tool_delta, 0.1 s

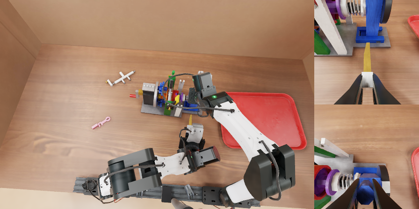R 195 726 368, 5 82 56, 99 2 -12, 18. L 167 800 218, 11 51 86, 99 -1 -12, 14. Camera 868, 1 92 40, 100 -2 0

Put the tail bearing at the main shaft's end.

R506487501500502498485 L500500500500500500486
